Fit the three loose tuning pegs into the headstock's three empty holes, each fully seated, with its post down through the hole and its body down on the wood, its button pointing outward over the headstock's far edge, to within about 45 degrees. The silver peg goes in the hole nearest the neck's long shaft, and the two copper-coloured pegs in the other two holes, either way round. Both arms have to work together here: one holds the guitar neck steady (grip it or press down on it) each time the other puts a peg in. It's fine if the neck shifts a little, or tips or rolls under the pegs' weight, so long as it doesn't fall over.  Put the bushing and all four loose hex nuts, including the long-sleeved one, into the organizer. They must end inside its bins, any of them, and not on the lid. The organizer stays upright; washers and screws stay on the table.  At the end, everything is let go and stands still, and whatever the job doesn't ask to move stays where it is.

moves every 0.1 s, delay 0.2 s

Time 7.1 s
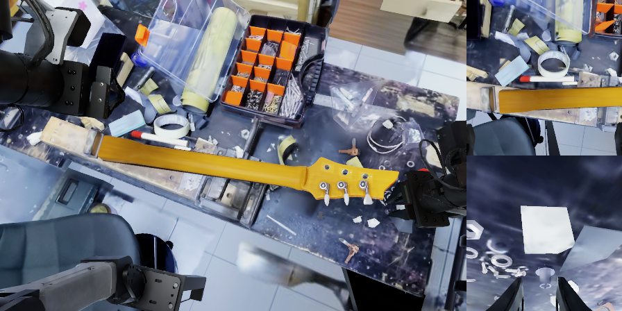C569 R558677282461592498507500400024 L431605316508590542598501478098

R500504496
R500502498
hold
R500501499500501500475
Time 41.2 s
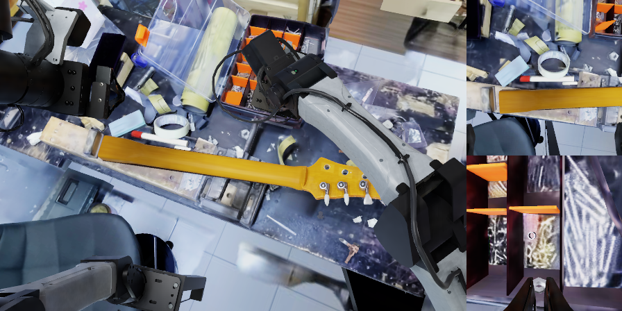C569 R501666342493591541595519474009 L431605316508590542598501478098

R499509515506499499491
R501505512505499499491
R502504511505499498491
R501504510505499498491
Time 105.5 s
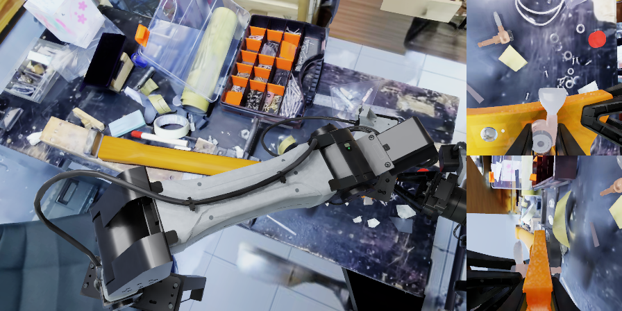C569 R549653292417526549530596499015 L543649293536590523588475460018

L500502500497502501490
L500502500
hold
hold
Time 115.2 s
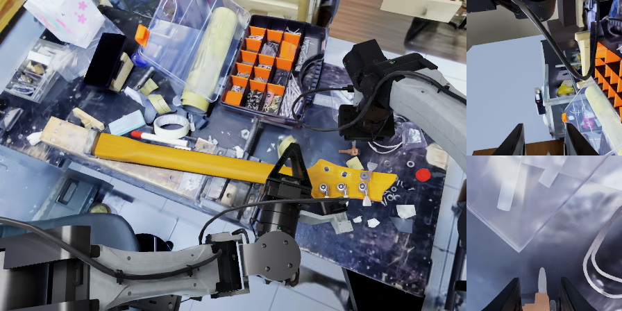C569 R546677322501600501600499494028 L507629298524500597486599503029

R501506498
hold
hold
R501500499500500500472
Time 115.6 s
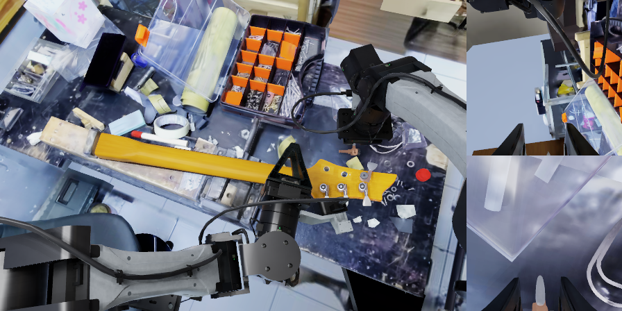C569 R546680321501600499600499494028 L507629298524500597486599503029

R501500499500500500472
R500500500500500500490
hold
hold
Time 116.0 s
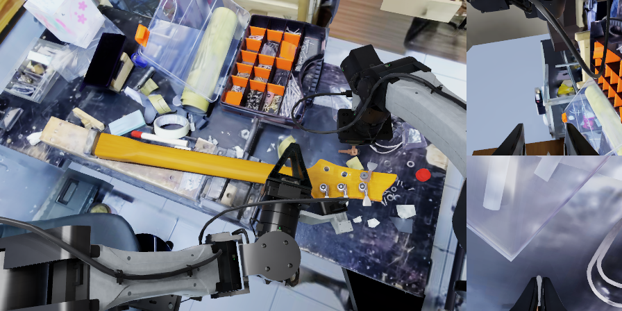C569 R546680321501600498600498494004 L507629298524500597486599503029

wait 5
R500485499
R500471499
R500466498499508501495
R500462498499515503495
R499464495498522504496
R498466491496525504496
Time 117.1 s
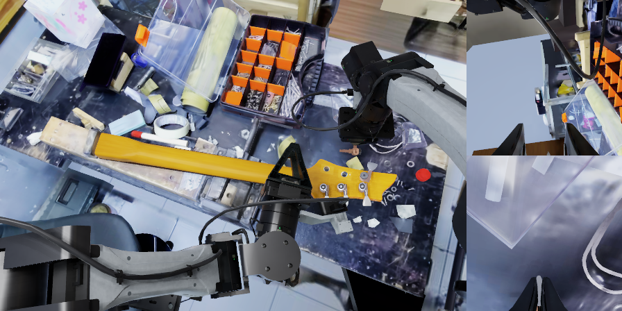C569 R546677320502600496600498492005 L507629298524500597486599503029

R497464491497527505496
R497463492498528505496
R498463491498529505496
R499461493498529505496
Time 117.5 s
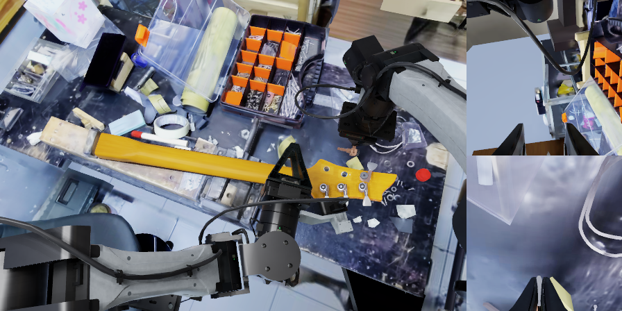C569 R544673317498600490596499472005 L507629298524500597486599503029

R499459494498529505496
R499459495498529505495
R498460493498529505495
R498460492498529505495
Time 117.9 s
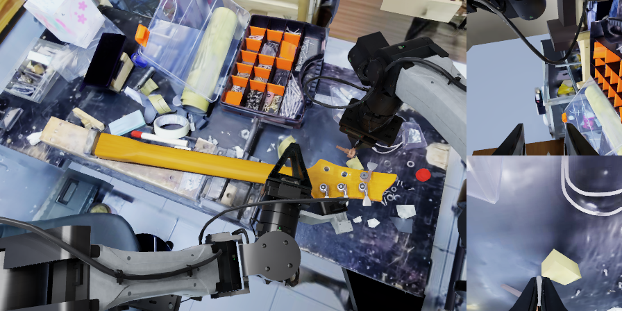C569 R543669314492599486586499449005 L507629298524500597486599503029

R498461492498529505495
R499461491498529505495
R499463491497530505495
R500464489496530504495
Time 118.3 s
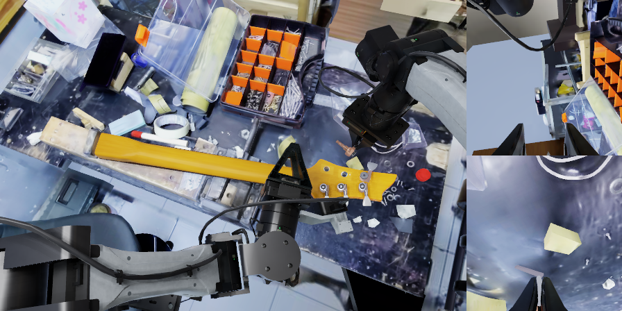C569 R542663311485598484571499429005 L507629298524500597486599503029

R499466487495529504495
R500468486495529504495
R500470487495527504495 L514505496498500500500
R501471488496525504495 L528509492497501500500
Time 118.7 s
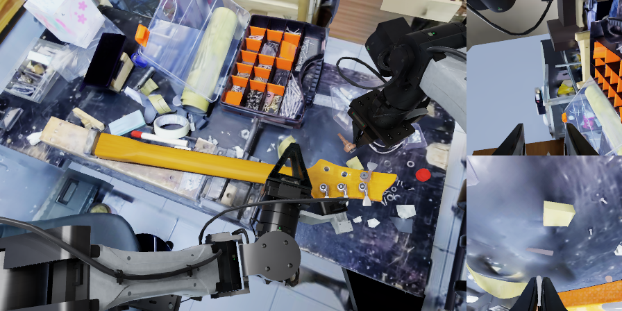C569 R540657310478596485550498413005 L507629298524500597486599503029

R500472490497522504495 L538512489496501500500
R500473490497522504495 L544515487495500499500
R500473491497522504495 L542517487494499499500
R501474491497521504495 L538516489495498499500
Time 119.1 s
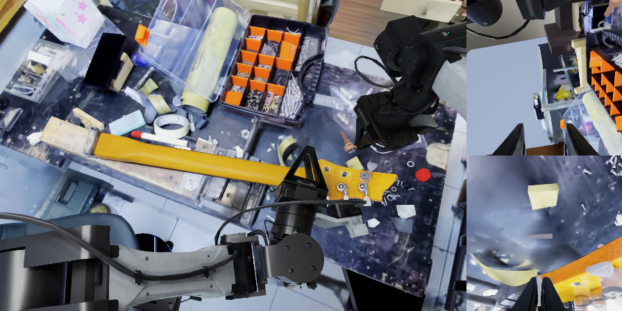C569 R539653307473595486531494405005 L514631296525503597484599501029

R501474492498520503495 L535517489495498499500
R501475492498519503495 L530517490495498500500
R500476493498517503495 L527516491496498500500
R501477494499515503495 L522514492497498500500
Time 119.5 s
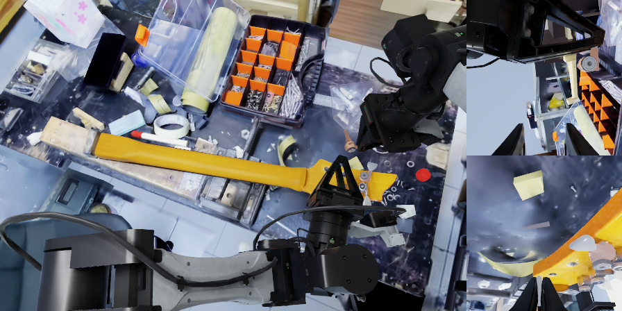C569 R539649305468594487514491401005 L527635293526508596485599496029

R501480495500511503495 L514512495498497500500
R502482496501508502495 L508509501
R502484498502506502495 L504506506
R503484499502504502495 L503504509
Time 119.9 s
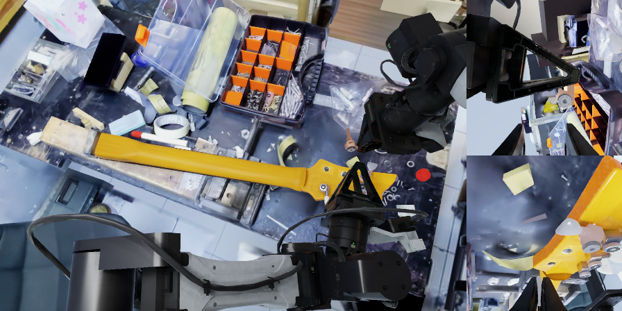C569 R538647304466593488503488401005 L533638292526511596484598493029

R503485499502504501495 L504504509
R503484499502503501495 L505504511
R502485498502503501495 L507504510
R501489498 L508503509
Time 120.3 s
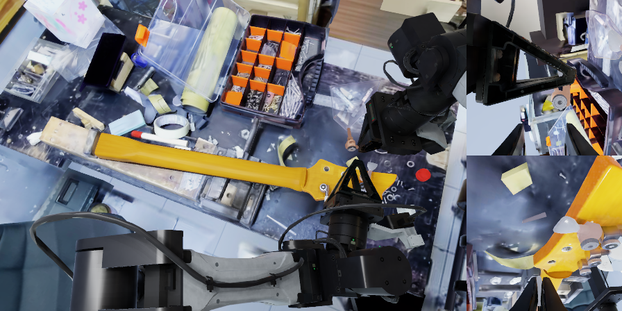C569 R538646304465593489500488401005 L533639293524512596484598492029

R500494499 L508503506
L508502504
L508502501
L508502501
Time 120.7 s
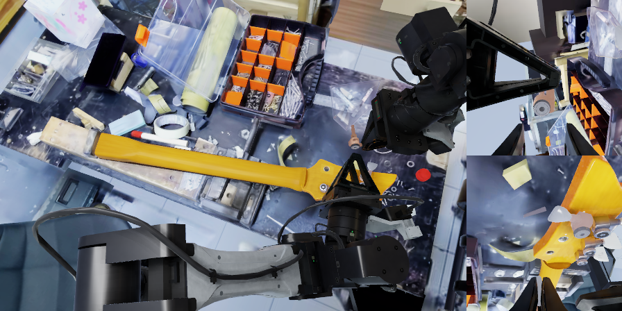C569 R539643303464593491498490401005 L533639296524512596484598492029

R500501502 L507502501
R500502501 L507503501
R500502501 L506502501
R500503500 L504500500
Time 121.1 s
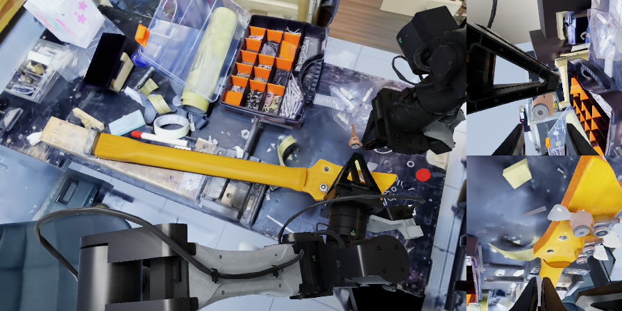C569 R538642303464593491498490401005 L534639296524512596484598492029

R500503500 L502498500
R500503500 L501498500
R500503500
R500503500
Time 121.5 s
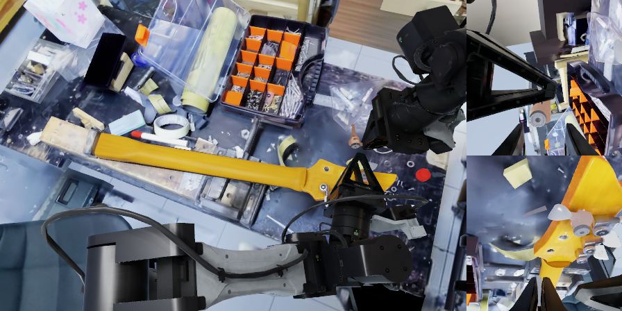C569 R538642303464593491498490401005 L535640296524511596485599492029

R500503500
R500503500
R500503500
R500503500
R500503500
R500503500
R500502500
R500502500
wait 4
L499499503
L499498506
L500498505
L500499506
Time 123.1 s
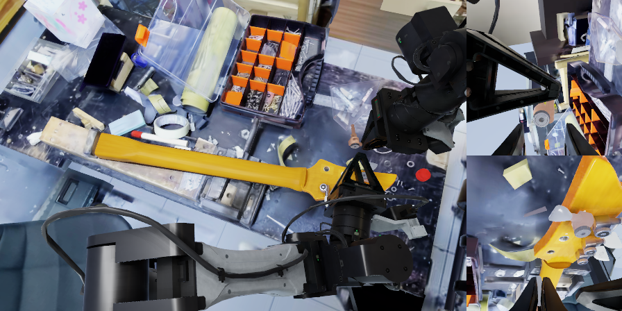C569 R538643304464593491498490401005 L535640296524511596485599492029

L502499506
L502500507
L502500509
L502500506
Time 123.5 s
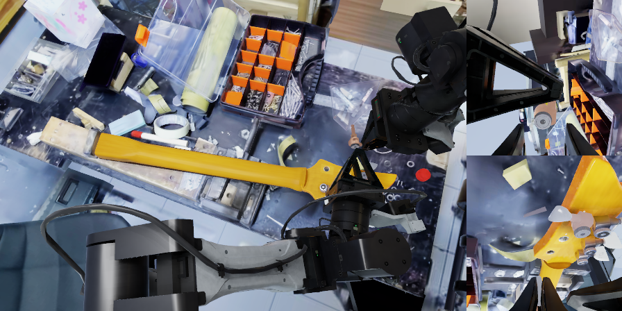C569 R538643304464593491498489401005 L534640299523511597485598492029

L502500506
L503500506
L502500508
L502500509
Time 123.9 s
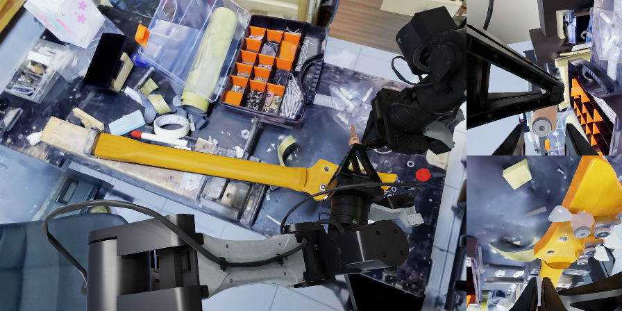C569 R538643304464593491498489401005 L534640301523512597484598492029

L502500508
L503499505
L503499502
L503498500
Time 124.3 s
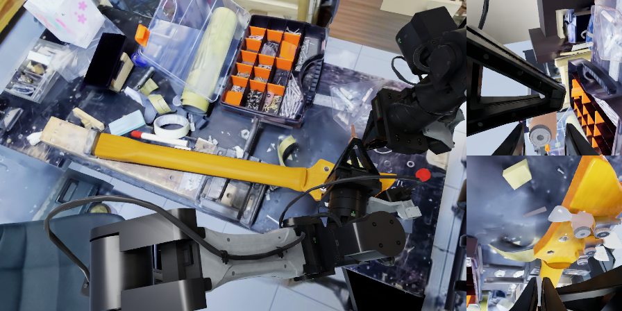C569 R538643304464593491498489401005 L534640304523512597484598492029

L502498500
L502498500
L502498500
L502499500
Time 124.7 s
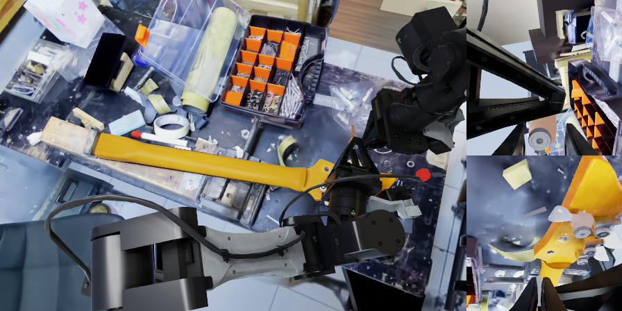C569 R538643304464593491498489401005 L535640304523512597484598492029

hold
L501499500500500499481
L500500500500500500481
L500500501500500499490
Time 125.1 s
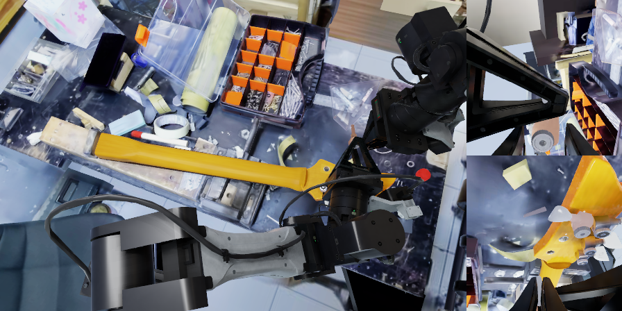C569 R538643304464593491498489401005 L535640304524511596485599492025

L500498500500500499493
L500498500500500499493
L500498500500500499493
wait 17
R500500500500500500519
R500500500500500500519
R500500500500500500515
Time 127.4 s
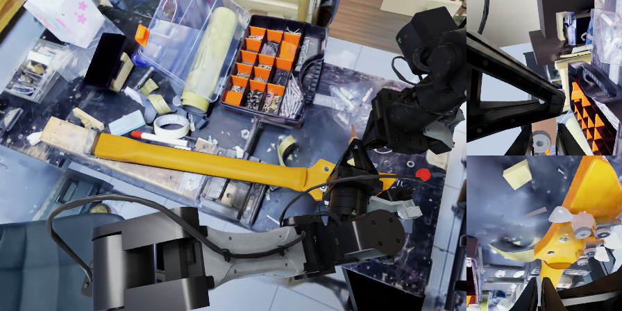C569 R539643304464593491498489401007 L535641304524512596484598492018

hold
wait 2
R514498501
R529496501
R535495502
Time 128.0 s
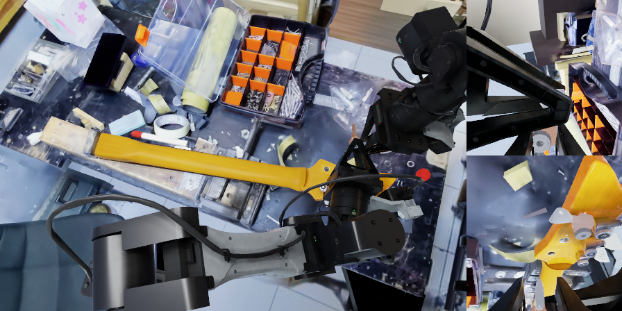C569 R539643304464593491498490401023 L535640304524511596486599492018

R532495499507496502526
R521495496514492503526
R512494492520488504514
R508488497527487506500
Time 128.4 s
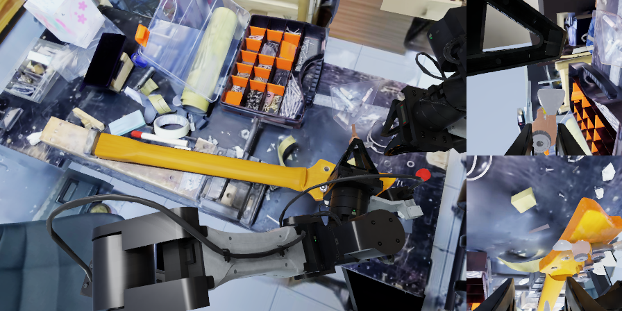C569 R549644303464593491497489401042 L535640304524511596486599492018

R506486503531487507500
R506489506531487507500
R505492508531487507500
R504493508531487507500
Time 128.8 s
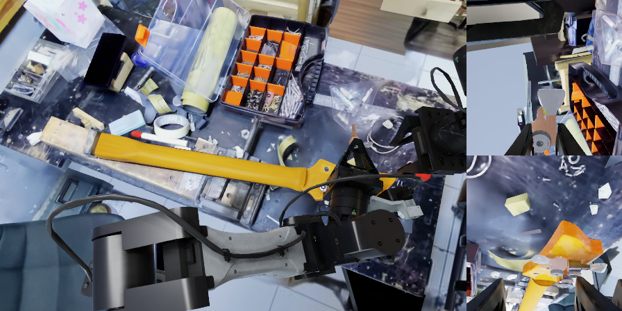C569 R552644297460592502508505400049 L535640304524511596486599492018

R504492507532487507500
R504490508533487506500
R503489508534486506500 L499500499495497496490
R503489509534486506500 L499501497490494492490
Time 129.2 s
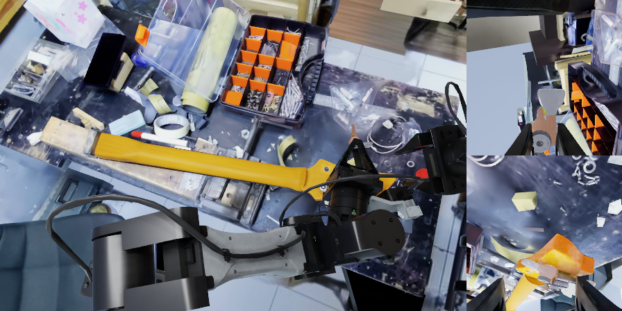C569 R554646294453587516516527405049 L535641304524512596485599492018

R503490508534486506500 L498501496485491487490
R504490508535486506500 L494504496483488486490
R503489507535486506500 L488510497482487487490
R503488506536485506500 L485516498481486488490
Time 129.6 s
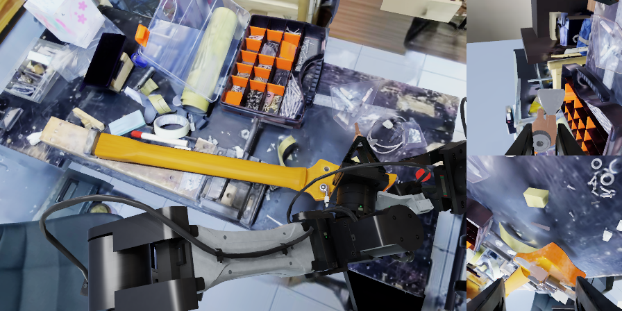C569 R556648291446579528522546414049 L537639304522517596492599485018

R503488506536485505500 L484519497480487489490
R503488505536485505500 L486520495480487489490
R502488504537485505500 L487523495479487490490
R502488503537485505500 L487526495479487491490
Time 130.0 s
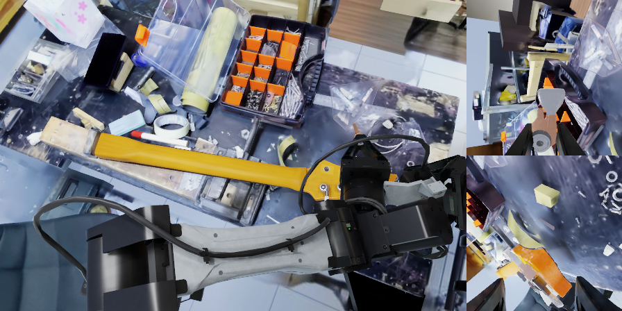C569 R558651289437567539526565429049 L537636303515530594512594468018

R503488502538484504500 L488530496479487492490
R503488501538484504500 L488533495479487493490
R503491500538484504500 L489533495479487493490
R503496497536485504500 L490530494479487492490
